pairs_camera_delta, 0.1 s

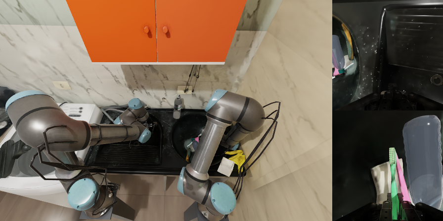R 344 280 1200, -1 67 75, -99 7 -8, 13. L -105 149 1013, 24 62 75, -97 23 12, 0. Camera 971, 2 -67 -75

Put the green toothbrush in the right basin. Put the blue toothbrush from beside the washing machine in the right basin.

R: position x=+2 y=+4 z=+6 rotation rx=+0.0 ry=-0.1 rz=-0.1 grip=+20 | L: position x=+2 y=+0 z=+0 rotation rx=-0.1 ry=+0.1 rz=-0.1 grip=-1
